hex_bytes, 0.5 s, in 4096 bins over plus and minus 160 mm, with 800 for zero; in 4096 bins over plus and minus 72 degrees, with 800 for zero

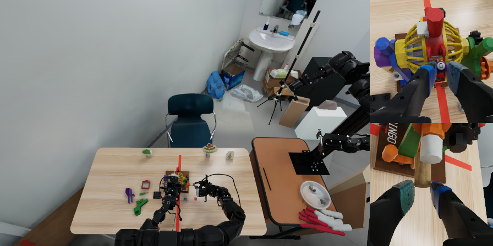R 62 1176 419, -75 50 44, 3 -64 77, 15. L -60 1097 408, 12 63 76, 99 0 -16, 11. Camera 1273, -1 78 62, 100 1 0

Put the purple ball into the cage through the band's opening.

800800800800800800FFF811814810800806805FFF
